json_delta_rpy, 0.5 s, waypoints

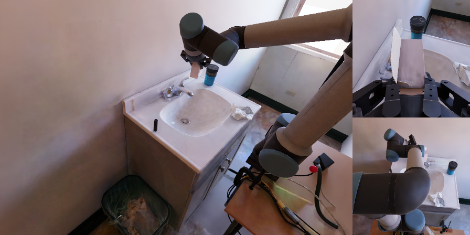R 456 22 254, 22 -64 -73, -95 -33 0, 31. Camera 28 716 626, 44 -61 -65, -74 -66 12

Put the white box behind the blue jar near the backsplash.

{"arm": {"position": {"x": 118.7, "y": -171.2, "z": -105.9}, "rotation": {"roll": 0.4, "pitch": 0.5, "yaw": 1.5}, "grip": 0.00}}
